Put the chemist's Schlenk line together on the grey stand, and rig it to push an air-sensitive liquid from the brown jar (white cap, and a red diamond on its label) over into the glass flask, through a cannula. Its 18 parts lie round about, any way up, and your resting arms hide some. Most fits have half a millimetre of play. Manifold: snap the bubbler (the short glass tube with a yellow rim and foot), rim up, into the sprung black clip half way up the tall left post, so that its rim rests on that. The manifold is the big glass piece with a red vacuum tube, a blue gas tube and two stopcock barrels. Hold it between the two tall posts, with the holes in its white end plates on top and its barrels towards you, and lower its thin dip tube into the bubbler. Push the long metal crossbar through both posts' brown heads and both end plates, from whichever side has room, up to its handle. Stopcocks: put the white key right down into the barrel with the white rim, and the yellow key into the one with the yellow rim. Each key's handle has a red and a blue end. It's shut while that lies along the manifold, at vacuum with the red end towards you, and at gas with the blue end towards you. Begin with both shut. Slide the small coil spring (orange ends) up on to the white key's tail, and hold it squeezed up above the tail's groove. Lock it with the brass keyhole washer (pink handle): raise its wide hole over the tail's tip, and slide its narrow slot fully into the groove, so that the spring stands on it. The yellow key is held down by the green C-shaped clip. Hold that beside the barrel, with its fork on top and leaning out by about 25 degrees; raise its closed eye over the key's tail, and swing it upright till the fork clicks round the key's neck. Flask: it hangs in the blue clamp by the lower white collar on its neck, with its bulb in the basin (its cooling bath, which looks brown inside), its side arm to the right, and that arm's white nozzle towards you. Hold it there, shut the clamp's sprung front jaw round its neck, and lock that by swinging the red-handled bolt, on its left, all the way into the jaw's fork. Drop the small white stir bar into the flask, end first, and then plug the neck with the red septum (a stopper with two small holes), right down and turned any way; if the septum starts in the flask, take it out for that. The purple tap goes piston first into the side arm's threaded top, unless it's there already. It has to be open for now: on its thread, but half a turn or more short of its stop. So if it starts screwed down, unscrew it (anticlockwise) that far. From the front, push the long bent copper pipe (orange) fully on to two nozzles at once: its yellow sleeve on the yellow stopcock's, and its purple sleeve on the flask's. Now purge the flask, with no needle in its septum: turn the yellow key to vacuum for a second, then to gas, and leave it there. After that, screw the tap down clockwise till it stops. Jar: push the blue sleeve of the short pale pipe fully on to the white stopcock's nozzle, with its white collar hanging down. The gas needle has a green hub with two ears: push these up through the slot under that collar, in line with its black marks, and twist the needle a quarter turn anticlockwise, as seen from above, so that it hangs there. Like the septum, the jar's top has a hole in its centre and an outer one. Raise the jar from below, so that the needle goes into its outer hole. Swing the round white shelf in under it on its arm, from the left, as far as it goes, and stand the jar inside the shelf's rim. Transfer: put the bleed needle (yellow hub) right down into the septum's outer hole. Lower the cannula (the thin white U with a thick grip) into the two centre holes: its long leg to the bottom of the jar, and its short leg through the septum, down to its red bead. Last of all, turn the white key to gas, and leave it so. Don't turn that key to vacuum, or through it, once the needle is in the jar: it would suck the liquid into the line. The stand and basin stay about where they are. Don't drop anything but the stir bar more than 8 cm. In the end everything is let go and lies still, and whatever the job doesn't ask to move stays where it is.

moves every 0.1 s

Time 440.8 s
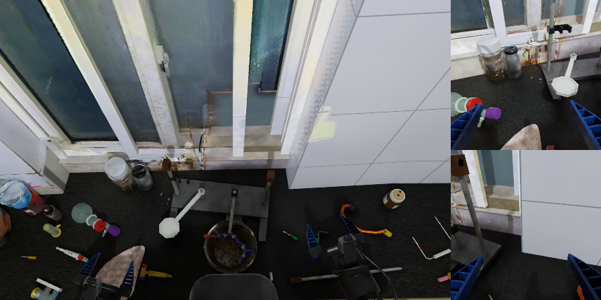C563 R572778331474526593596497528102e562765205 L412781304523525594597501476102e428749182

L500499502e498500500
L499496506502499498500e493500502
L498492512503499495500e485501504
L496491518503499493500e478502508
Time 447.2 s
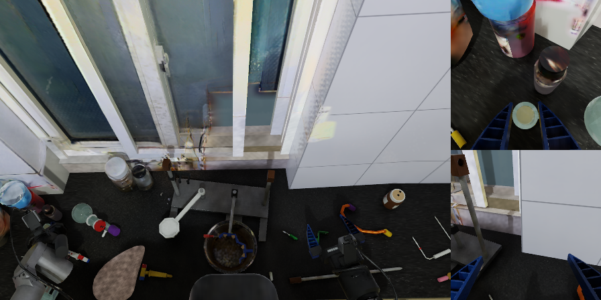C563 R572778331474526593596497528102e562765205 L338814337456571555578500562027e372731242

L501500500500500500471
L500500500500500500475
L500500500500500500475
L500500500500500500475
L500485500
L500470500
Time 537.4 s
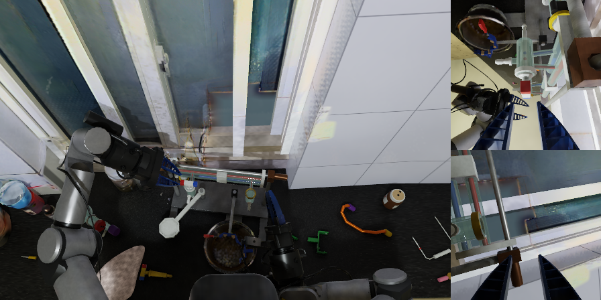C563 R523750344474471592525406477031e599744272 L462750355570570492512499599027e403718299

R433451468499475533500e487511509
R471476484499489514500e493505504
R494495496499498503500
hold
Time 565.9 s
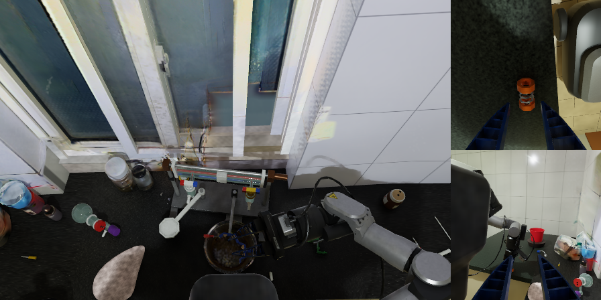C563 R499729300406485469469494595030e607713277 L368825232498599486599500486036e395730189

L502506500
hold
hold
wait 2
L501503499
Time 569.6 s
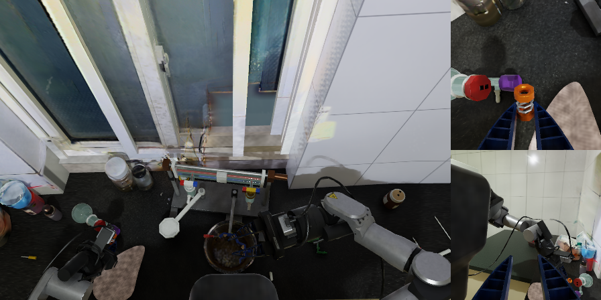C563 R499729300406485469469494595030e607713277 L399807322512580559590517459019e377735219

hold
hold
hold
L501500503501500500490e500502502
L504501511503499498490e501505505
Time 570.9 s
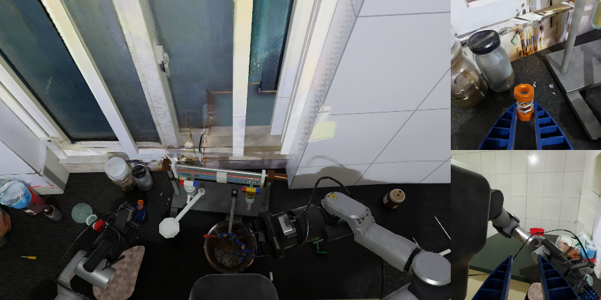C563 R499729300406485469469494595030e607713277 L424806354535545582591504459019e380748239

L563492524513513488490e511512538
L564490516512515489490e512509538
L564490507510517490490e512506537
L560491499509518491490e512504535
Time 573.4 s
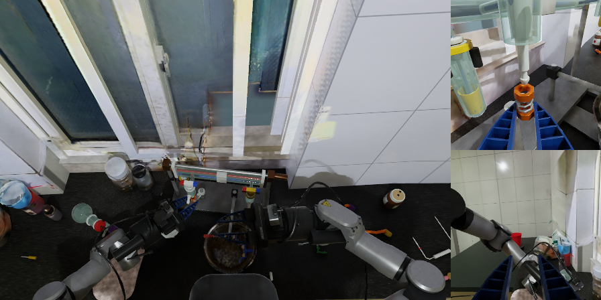C563 R490731315402480494493506600030e606728273 L469799356578513561561500421019e388752266

R504498551487524507500e496541475
R519499558486528509500e495541469
R536501563485531510500e493539463
R555506563484533510500e492536458
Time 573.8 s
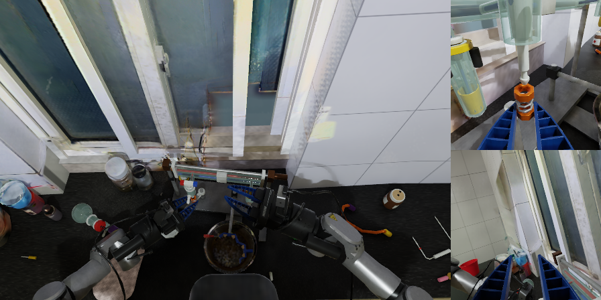C563 R499731341412473539532529590030e604743261 L469799356578513561561500421019e388752266

R573511559484534509500e491530454
R586518550484534509500e490525453
R593521537486534508500e489519455
R592523524488531507500e489513458
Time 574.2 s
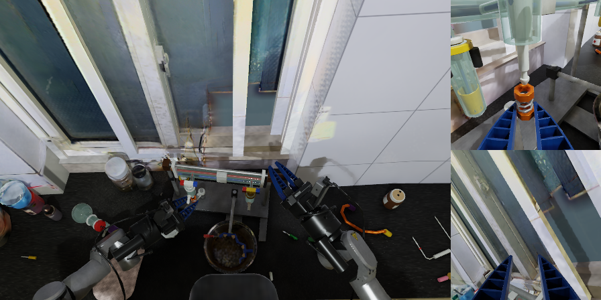C563 R529738360441478577562549561030e601752245 L469799356578513561561500421019e388752266

R581521512490525506500e490509465
R563517504492519504500e493505474
R538509500496511502500e495502484
R515503499499504501500e498501493
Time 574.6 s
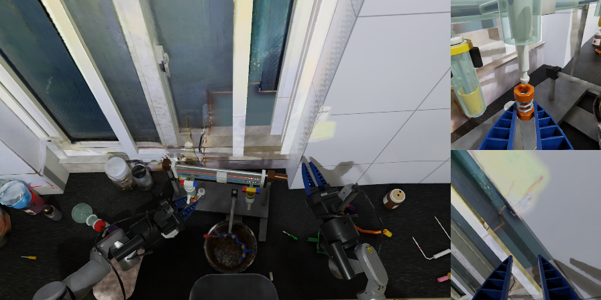C563 R555745365466486593573558536030e599755234 L469799356578513561561500421019e388752266

R503501499
R501500500
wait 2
R509504502499503499500e498502499
R535518508497512497500e493506496
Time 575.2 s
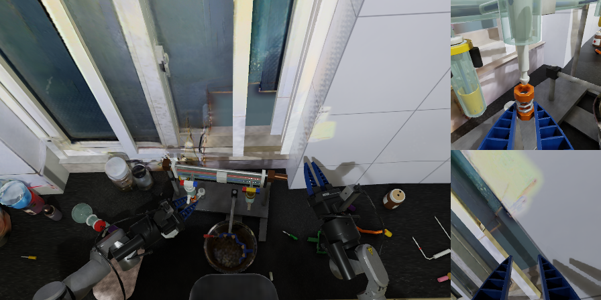C563 R559747366470487594576557532030e598756233 L469799356578513561561500421019e388752266

R570537511493523495500e486512493
R603555505488532494500e481516490
R627570487485540492500e476518488
R641584460481545493500e470519487
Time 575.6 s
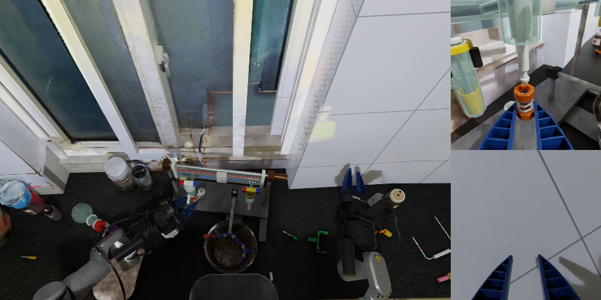C563 R604771365519505598586548481030e590762229 L469799356578513561561500421019e388752266

R583554468488527497500e481511492
R580556448486528497500e480511492
R603576410478540494500e471514489
R569558430484528498500e479509491
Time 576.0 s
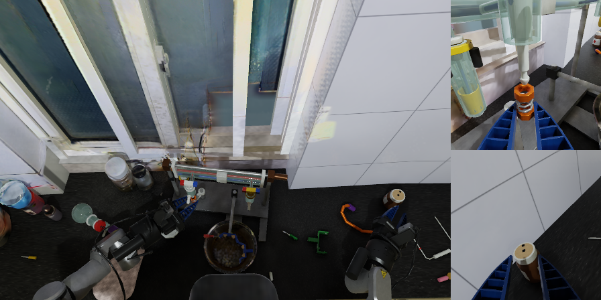C563 R643797341562523575568531434030e580767224 L469799356578513561561500421019e388752266

R550551423485525499500e480508492
R556559391479533496500e474509492
R547565373477534498500e471509490
R524545400483525500500e477506493
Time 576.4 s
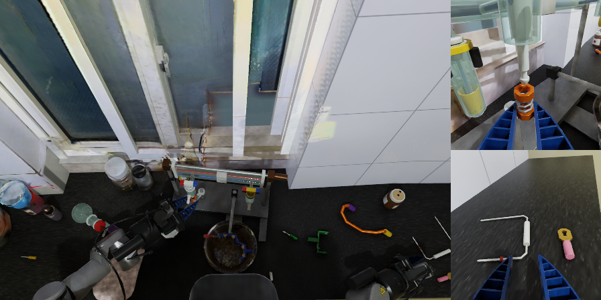C563 R664818301587535535535506407030e571770221 L469799356578513561561500421019e388752266

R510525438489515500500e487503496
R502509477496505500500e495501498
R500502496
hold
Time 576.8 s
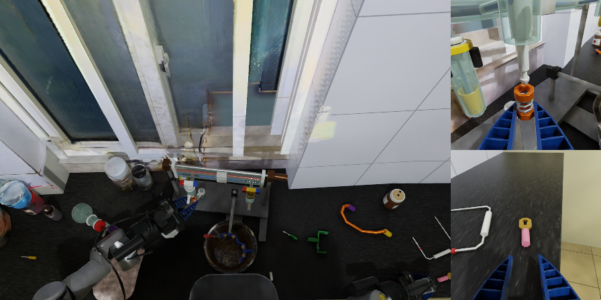C563 R666823290590536525527500404030e569771220 L469799356578513561561500421019e388752266

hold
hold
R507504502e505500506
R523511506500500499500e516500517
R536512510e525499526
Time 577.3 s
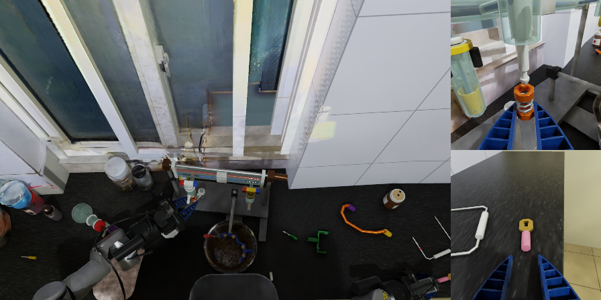C563 R671826291590536526527500404030e572771223 L469799356578513561561500421019e388752266

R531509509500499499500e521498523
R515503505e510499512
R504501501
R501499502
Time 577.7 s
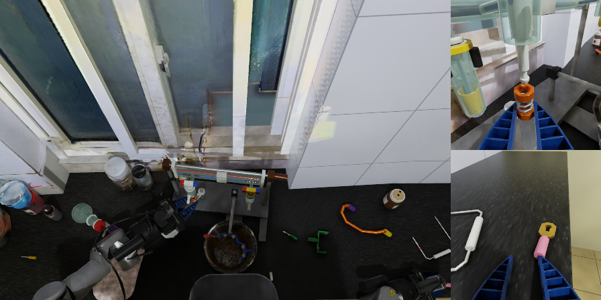C563 R677828293590535526528500404030e576770228 L469799356578513561561500421019e388752266

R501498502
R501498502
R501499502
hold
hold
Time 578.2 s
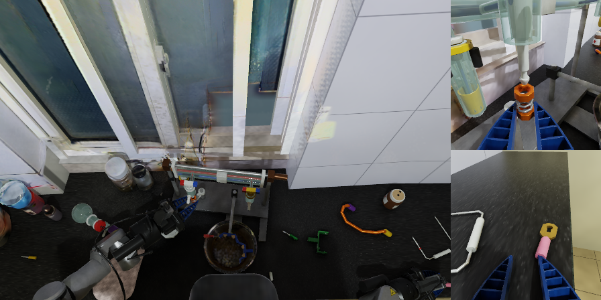C563 R677828293590535526528500404030e576770228 L469799356578513561561500421019e388752266

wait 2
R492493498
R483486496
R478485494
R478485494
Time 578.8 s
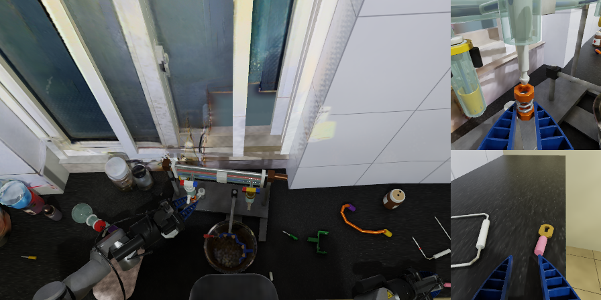C563 R671822292590535526528500404030e573770222 L469799356578513561561500421019e388752266

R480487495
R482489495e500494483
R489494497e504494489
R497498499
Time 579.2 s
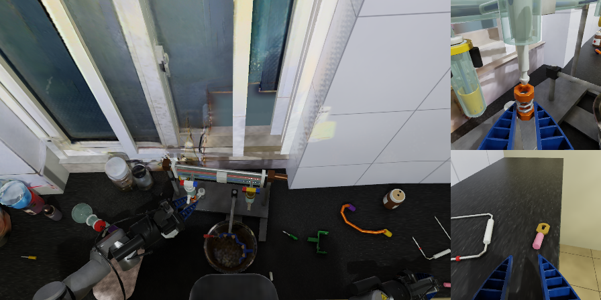C563 R666818290590535526528501404030e572769218 L469799356578513561561500421019e388752266

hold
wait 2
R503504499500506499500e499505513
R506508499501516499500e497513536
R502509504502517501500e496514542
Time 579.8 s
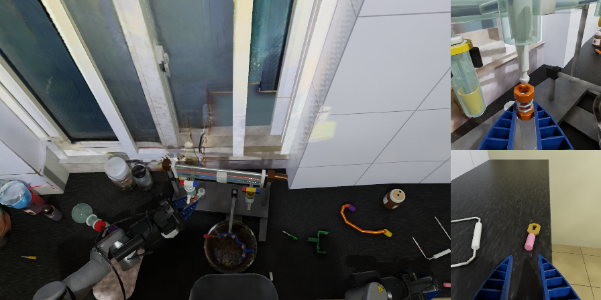C563 R668820289593534514514500401030e571771224 L469799356578513561561500421019e388752266

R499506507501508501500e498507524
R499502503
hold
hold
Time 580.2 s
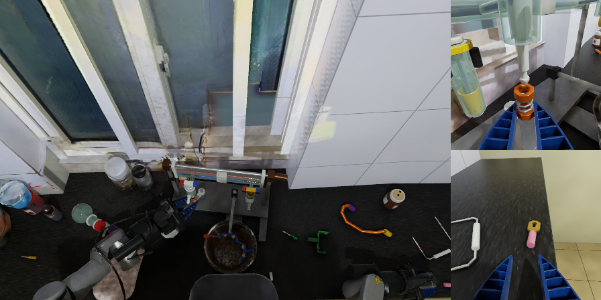C563 R668820290594534510510501401030e571772229 L469799356578513561561500421019e388752266

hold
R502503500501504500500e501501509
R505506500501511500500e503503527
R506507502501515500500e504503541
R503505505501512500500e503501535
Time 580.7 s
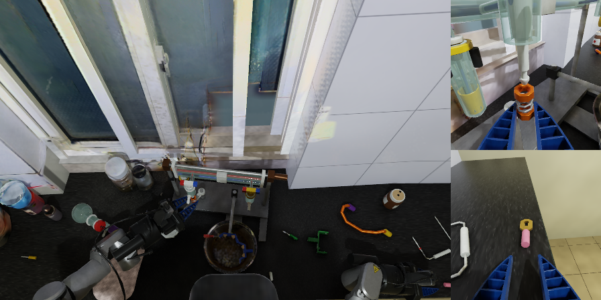C563 R669823290594534496495502400030e571773239 L469799356578513561561500421019e388752266

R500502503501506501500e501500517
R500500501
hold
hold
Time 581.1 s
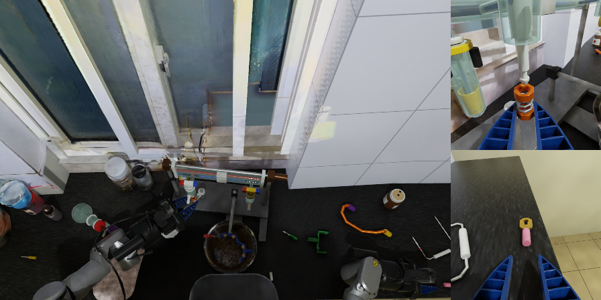C563 R669823290594534493492502400030e571773242 L469799356578513561561500421019e388752266

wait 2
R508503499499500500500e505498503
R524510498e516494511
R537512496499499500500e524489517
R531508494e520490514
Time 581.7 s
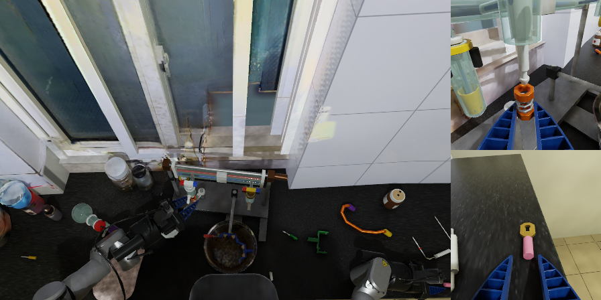C563 R679827290594535493493501400030e577771247 L469799356578513561561500421019e388752266

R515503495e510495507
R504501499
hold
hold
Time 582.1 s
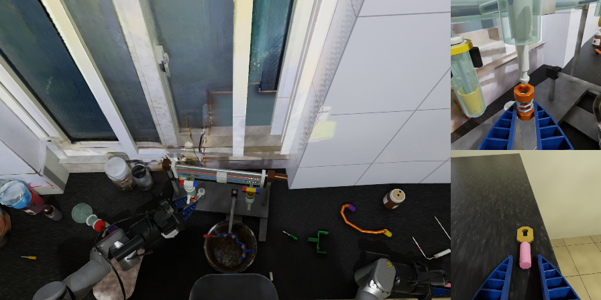C563 R681828289594535493492500400030e579770248 L469799356578513561561500421019e388752266

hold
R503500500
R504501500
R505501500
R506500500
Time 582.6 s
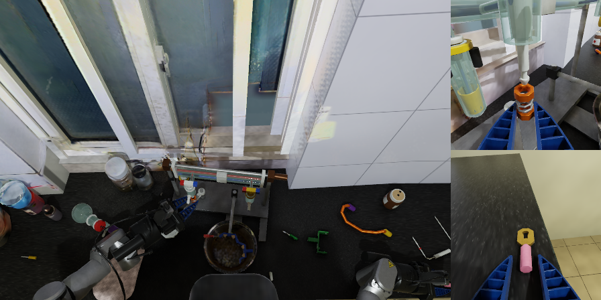C563 R683828289594535493492501400030e579769249 L469799356578513561561500421019e388752266

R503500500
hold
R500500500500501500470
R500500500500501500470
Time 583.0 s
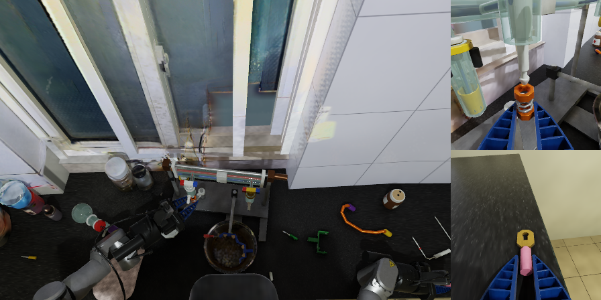C563 R683828289594535493492501400017e580769250 L469799356578513561561500421019e388752266

R500500500500500500484
R500500499500500500488
R500500499500500500488
R500500500500500500488
R500486500
R500472500
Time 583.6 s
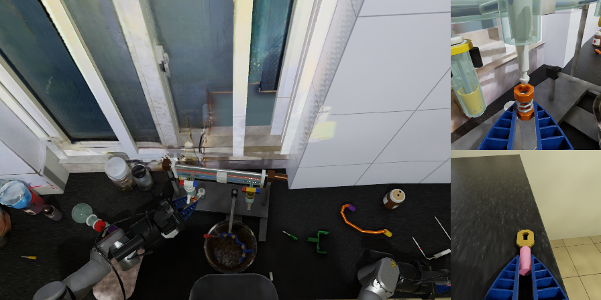C563 R683824289593535493492500400013e580769248 L469799356578513561561500421019e388752266

R501468500
R500472499
R500485499
R500496499
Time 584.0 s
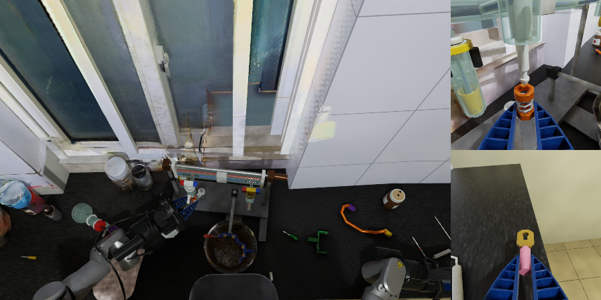C563 R683815289594534493492501400013e580770243 L469799356578513561561500421019e388752266

hold
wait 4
R504489507497495497490e504498494
R511465526491481490490e513492478
R507446550483465484490e522484461
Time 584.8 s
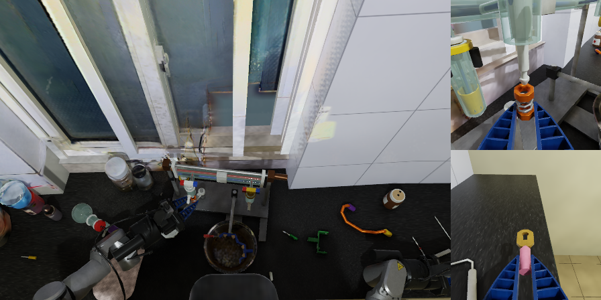C563 R685806297596526508511492401013e583768238 L469799356578513561561500421019e388752266

R486451560477457483490e525477452
R464474555477460487490e522475456
R464494535484473493490e515480471
R482501514493488498490e506491487
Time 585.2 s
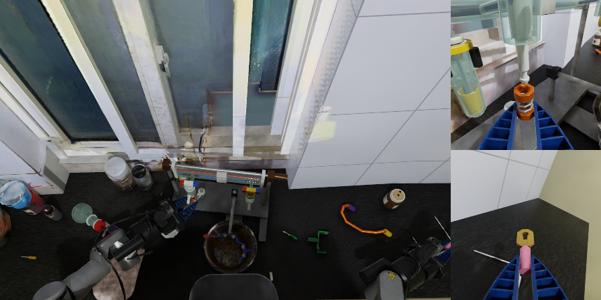C563 R674797315587517546549465420013e591760224 L469799356578513561561500421019e388752266

R496500502498497499490
hold
hold
hold
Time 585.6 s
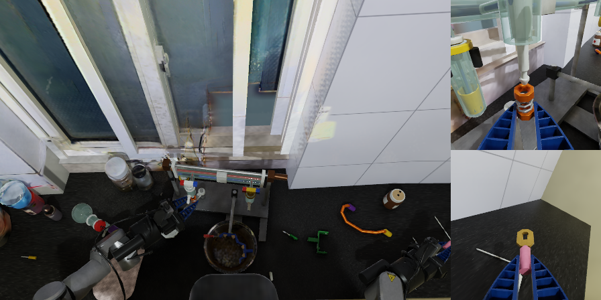C563 R673797315586517548550463422013e591759223 L469799356578513561561500421019e388752266

R493500508500497501490e501499500
R473500528498489501490e503497498
R443501551496477501490e506493496
R410503565496467502490e508490493
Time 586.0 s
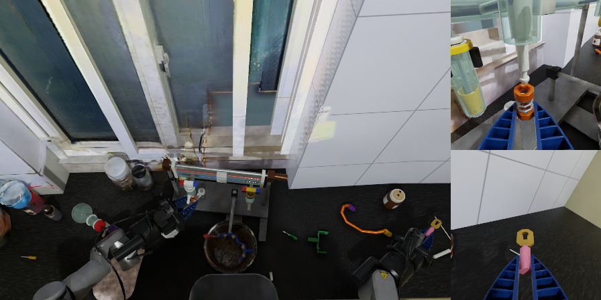C563 R656797329573521565567462437013e592758222 L469799356578513561561500421019e388752266

R380507563494461504490e509488491
R356510550494458506490e509487491
R342507529495457508490e509486490
R340505506495458509490e509485490
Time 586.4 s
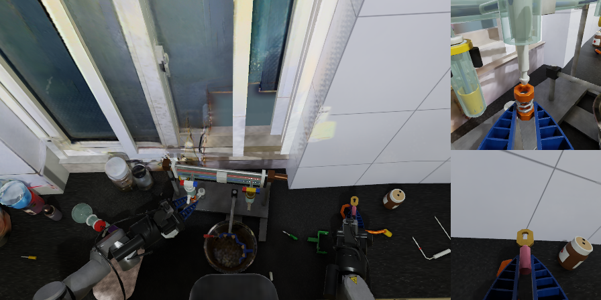C563 R596800344521531593594466490013e596753218 L469799356578513561561500421019e388752266

R351498486496461510490e509486491
R373493473497468510490e507487492
R406490472498476508490e506490494
R444492480499486505490e504494497
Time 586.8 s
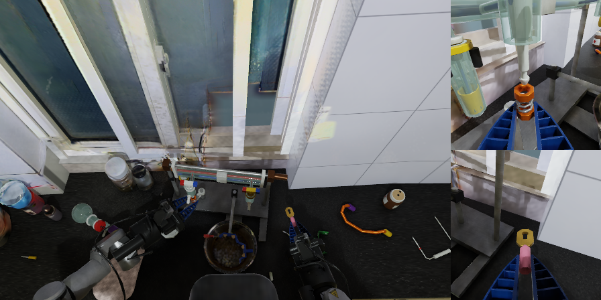C563 R550797334478535591593478530013e599748216 L469799356578513561561500421019e388752266

R479496491499495502490e502497499
R495500497
hold
hold
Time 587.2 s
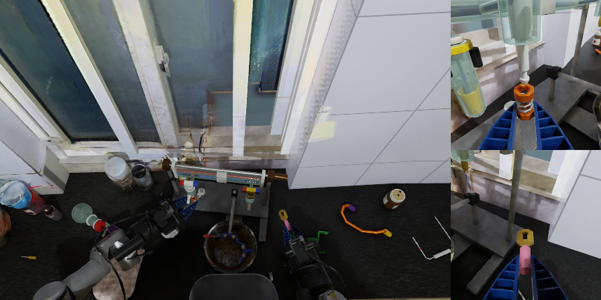C563 R546796332475535590592480533013e598748216 L469799356578513561561500421019e388752266

hold
R494501503500499501490e497505502
R476503509501498504490e492516511
R450504517501496509490e485529524
R423502521500491511490e479537537
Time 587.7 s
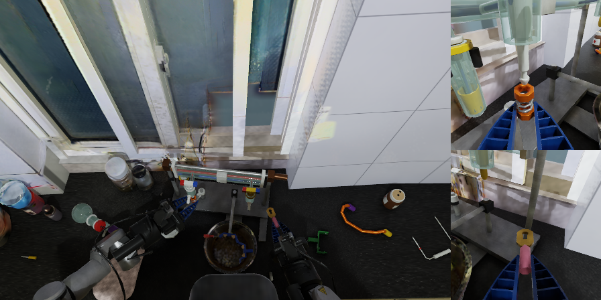C563 R537798335471534590592485536013e596754220 L469799356578513561561500421019e388752266

R403495520501487511490e473539546
R392488514501484511490e470535551
R393484505501482509490e470527550
R411482499502484506490e474518542
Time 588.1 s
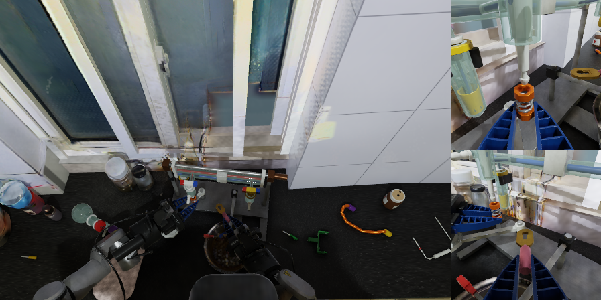C563 R496795338448528581584498554013e583767238 L469799356578513561561500421019e388752266

R443487496502489503490e483510527
R476495498501495501490e493504512
R495500500
hold
